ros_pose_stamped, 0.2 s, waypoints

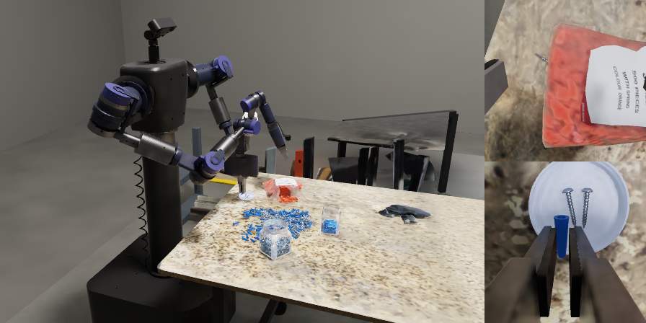R 287 118 40, 4 7 -100, 100 -7 3, 7. L 434 309 154, 38 14 -91, 35 -94 0, 86. Camera 937 -1677 874, -32 88 -34, 94 34 0
right_pose: {position: {x: 0.2865, y: 0.1181, z: 0.0400}, orientation: {x: -0.731, y: -0.681, z: -0.038, w: 0.014}}
right_gripper: {position: 0.0074}
left_pose: {position: {x: 0.4343, y: 0.3089, z: 0.1543}, orientation: {x: -0.962, y: -0.176, z: -0.206, w: 0.037}}
left_gripper: {position: 0.0862}

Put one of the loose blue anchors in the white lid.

right_pose: {position: {x: 0.2851, y: 0.1310, z: 0.0413}, orientation: {x: -0.706, y: -0.707, z: -0.044, w: 0.011}}
right_gripper: {position: 0.0000}
left_pose: {position: {x: 0.4342, y: 0.3090, z: 0.1541}, orientation: {x: -0.962, y: -0.176, z: -0.206, w: 0.037}}
left_gripper: {position: 0.0864}
